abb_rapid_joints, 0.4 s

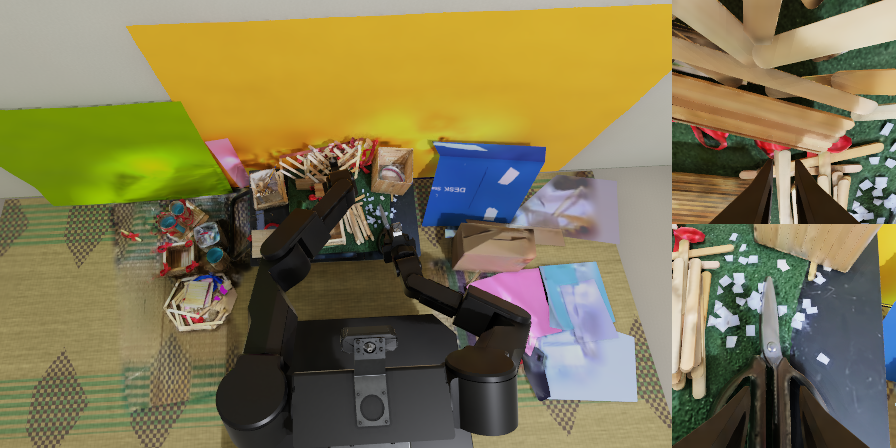R joints -23 32 65 -98 -39 -48 29, 446 -151 46, 78 9 -62, 17 -98 6, 33. L joints 60 5 -68 37 70 48 -63, 587 11 67, 14 -2 -99, 18 -98 5, 15. Camera 58 57 1240, 35 -2 -94, -6 -100 0
T_ROB_R: MoveAbsJ [-23.2,31.9,64.9,-98.4,-39.1,-48.3,29.3], vmax, fine, tool0;
T_ROB_R: g_MoveTo 33.1;
T_ROB_L: MoveAbsJ [59.8,4.9,-68.1,36.6,69.6,47.8,-63.1], vmax, fine, tool0;
T_ROB_L: g_MoveTo 14.9;

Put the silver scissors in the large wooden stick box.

T_ROB_R: MoveAbsJ [-23.0,31.7,64.6,-98.3,-39.5,-48.3,29.4], vmax, fine, tool0;
T_ROB_R: g_MoveTo 34.1;
T_ROB_L: MoveAbsJ [59.6,5.4,-68.1,35.9,69.9,48.0,-62.9], vmax, fine, tool0;
T_ROB_L: g_MoveTo 14.3;
